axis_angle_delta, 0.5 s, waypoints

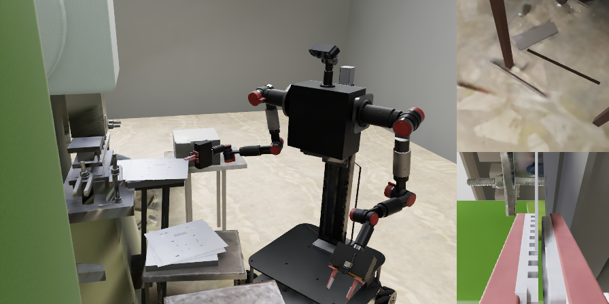R 384 -591 221, 100 -5 -1, -1 0 -100, 2. L 543 389 29, 73 0 -68, -1 -100 -1, 70. Base. Head -20 40. Camera 1667 901 979, -69 -64 -34, -68 73 0

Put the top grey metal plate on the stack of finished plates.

right position: 0.2 0.2 -1.4; rotation: 0.02 -0.74 0.67 0.7; gripper: 4.1
left position: 0.0 0.0 0.0; rotation: -0.63 -0.78 0.01 0.1
base: 0.0 0.0 0.0
head: 0.1 -0.1
